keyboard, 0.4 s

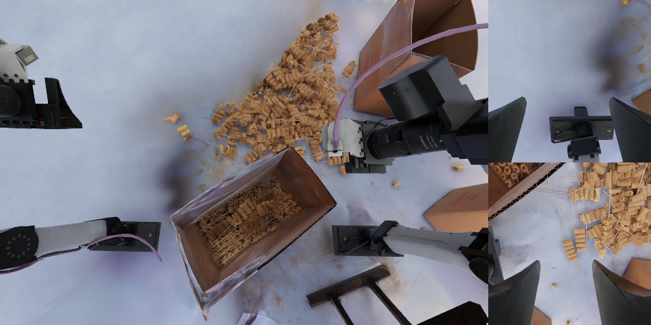R 245 433 149, -37 92 13, -1 -15 99, 54. L -447 418 227, 3 89 46, 100 -1 -4, 87. Camera 830, -1 96 28, 100 1 0

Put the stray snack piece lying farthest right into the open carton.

R> d44 f8 w19 k1 e6 l2
